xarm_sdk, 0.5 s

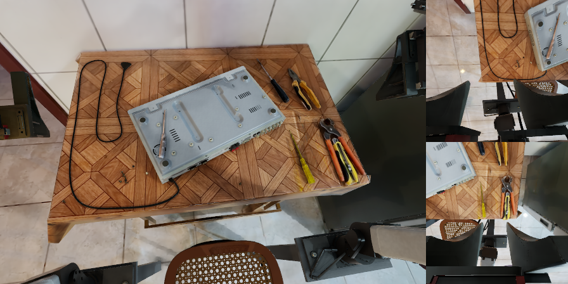R 270 -346 283, 47 0 -88, 1 -100 1, 45. L 278 359 230, 49 -1 -87, 0 -100 1, 86. Camera 46 58 589, 44 -12 -89, -13 -99 7
right.set_servo_cartesian([270.4, -345.8, 282.5, 179.6, -28.2, 0.7])
right.set_gripper_position(436)
left.set_servo_cartesian([277.9, 359.0, 229.8, 179.4, -29.2, 0.5])
left.set_gripper_position(837)

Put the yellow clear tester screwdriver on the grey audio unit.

right.set_servo_cartesian([231.7, -297.4, 152.3, 179.8, -22.1, 2.0])
right.set_gripper_position(387)
left.set_gripper_position(850)
